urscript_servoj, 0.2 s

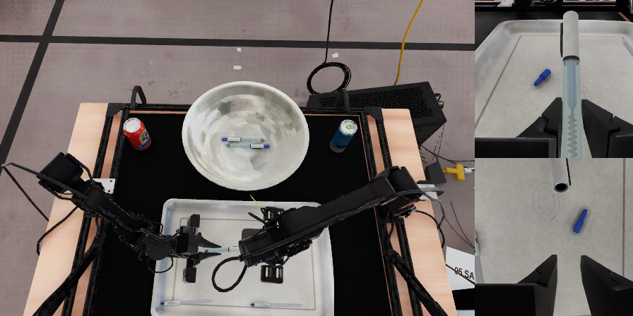R joints 23 116 106 -70 7 25, -149 -60 135, 5 19 -98, 100 -6 4, 17. L joints -34 103 29 50 -31 -12, -148 73 74, 0 -94 -34, -100 0 -1, 13. Camera -307 12 1024, 43 1 -90, 2 -100 0
servoj([0.4026, 2.0315, 1.8416, -1.2245, 0.1157, 0.4447]) # right
rq_move(199) # right
servoj([-0.5858, 1.7996, 0.5130, 0.8802, -0.5480, -0.2144]) # left
rq_move(212) # left

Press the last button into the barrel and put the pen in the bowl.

servoj([0.4284, 2.0137, 1.6720, -1.0211, 0.2179, 0.5694]) # right
rq_move(197) # right
rq_move(255) # left
